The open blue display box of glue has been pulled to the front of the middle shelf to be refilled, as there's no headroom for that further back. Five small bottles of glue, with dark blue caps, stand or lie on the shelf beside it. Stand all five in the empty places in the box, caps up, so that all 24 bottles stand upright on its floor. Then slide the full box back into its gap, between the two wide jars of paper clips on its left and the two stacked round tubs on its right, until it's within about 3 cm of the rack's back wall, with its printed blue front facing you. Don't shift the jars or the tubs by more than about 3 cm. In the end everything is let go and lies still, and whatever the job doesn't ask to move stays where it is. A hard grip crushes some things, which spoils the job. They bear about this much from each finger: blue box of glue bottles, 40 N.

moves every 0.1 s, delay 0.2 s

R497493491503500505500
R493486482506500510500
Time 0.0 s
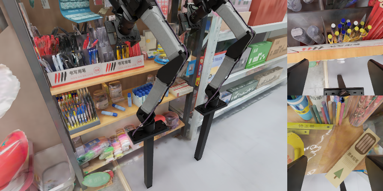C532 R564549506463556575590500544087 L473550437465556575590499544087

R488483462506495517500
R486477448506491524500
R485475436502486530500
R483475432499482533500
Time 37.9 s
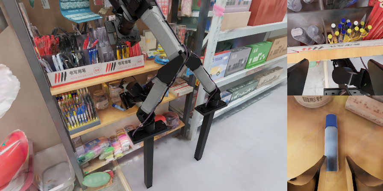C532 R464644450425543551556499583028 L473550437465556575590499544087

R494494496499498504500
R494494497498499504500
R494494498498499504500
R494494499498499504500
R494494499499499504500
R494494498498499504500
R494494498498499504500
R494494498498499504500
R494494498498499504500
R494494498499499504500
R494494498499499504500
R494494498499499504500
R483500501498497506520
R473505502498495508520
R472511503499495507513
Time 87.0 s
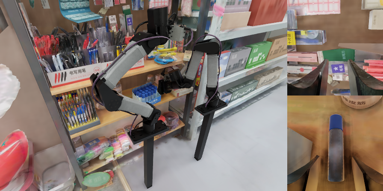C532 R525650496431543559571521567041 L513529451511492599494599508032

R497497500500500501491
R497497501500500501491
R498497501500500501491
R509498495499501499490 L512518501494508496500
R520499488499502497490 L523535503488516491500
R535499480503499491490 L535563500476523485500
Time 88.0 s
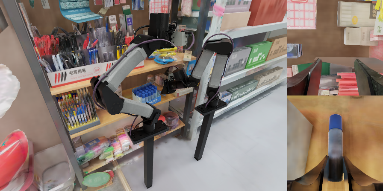C532 R533646489431544558569514571021 L520543452527507596508599490048

R528498465533453466490 L531594459441511465500
R516488462529452473490 L525585456441503466500
R507480458525450479490 L522580455440497468500
R502474450518450486490 L517572456444491473500
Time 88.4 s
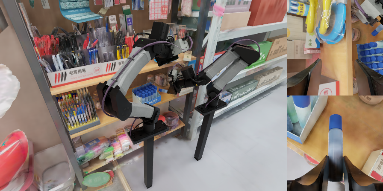C532 R540639481424543549544479587021 L526567448544535582529581450048

R499468443511449492490 L515565458447488477500
R506460433506446498490 L515558465455490486500
R513453426503444503490 L513550471463492492500
R518449428501447507490 L509532486478496497500
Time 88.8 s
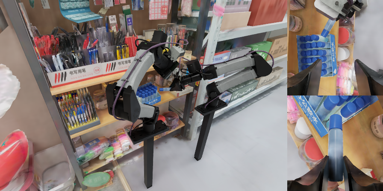C532 R541626467411543515493455589021 L530590438551561561553533422048

R520450434501452509490 L506516498491498500500
R518462449501463507490 L502505499497500501500
R516471461501472506490 L500502497
R510481477501484505490 L500502497
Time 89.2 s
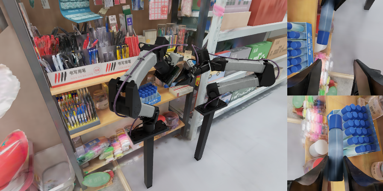C532 R545608450409534474459448575021 L532599435550570551559515421048

R505487489501492504490 L500502497
R501495499502499502490 L500502497
R497500505502502501490 L500502497
R497500505502503501490 L500502497
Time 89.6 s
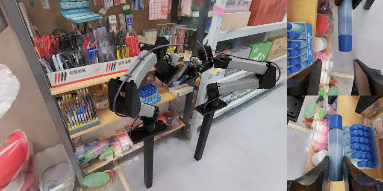C532 R548603444413531462451445568021 L532599435550570551559516421048

R497500505 L500502497
R497499503 L500502497
R497499502 L500501497
R498499502 L500502497
